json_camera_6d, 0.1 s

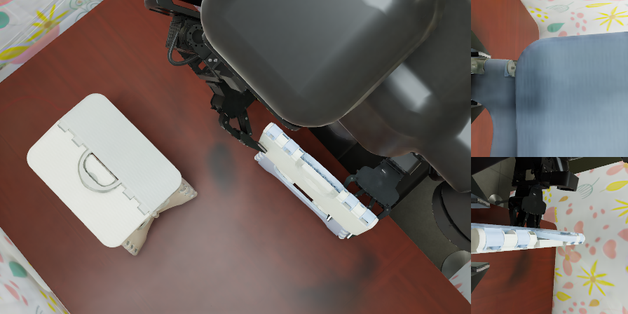R 64 -38 969, 63 67 40, -68 72 -13, 59. L 193 124 1066, -67 74 3, -73 -66 17, 40. Camera 1173, 0 -18 -98
{"right": {"position": [0.064, -0.038, 0.969], "rotation": [0.373, 0.191, -0.908, -0.683, 0.719, -0.129], "gripper": 0.059}, "left": {"position": [0.193, 0.124, 1.066], "rotation": [-0.147, -0.096, -0.984, -0.728, -0.663, 0.174], "gripper": 0.040}}

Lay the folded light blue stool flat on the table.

{"right": {"position": [0.047, -0.055, 0.969], "rotation": [0.371, 0.193, -0.908, -0.688, 0.714, -0.130], "gripper": 0.075}, "left": {"position": [0.192, 0.122, 1.061], "rotation": [-0.149, -0.098, -0.984, -0.721, -0.670, 0.176], "gripper": 0.000}}
